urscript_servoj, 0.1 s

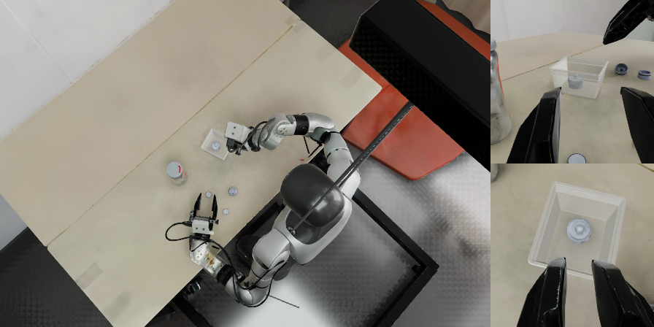R joints -64 -37 38 -7 100 62 -46, 337 -10 98, 57 38 -73, 55 -84 0, 17. L joints 9 35 8 1 -41 -16 -60, 253 160 90, 65 -75 9, -75 -66 1, 39. Camera -24 255 1392, 21 -19 -96, -67 -74 0
servoj([-1.1142, -0.6489, 0.6648, -0.1270, 1.7442, 1.0746, -0.8097]) # right
rq_move(205) # right
servoj([0.1635, 0.6183, 0.1478, 0.0187, -0.7196, -0.2833, -1.0470]) # left
rq_move(139) # left

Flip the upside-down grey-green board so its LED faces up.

servoj([-1.1145, -0.6541, 0.6553, -0.1306, 1.7346, 1.0703, -0.8026]) # right
rq_move(204) # right
rq_move(136) # left
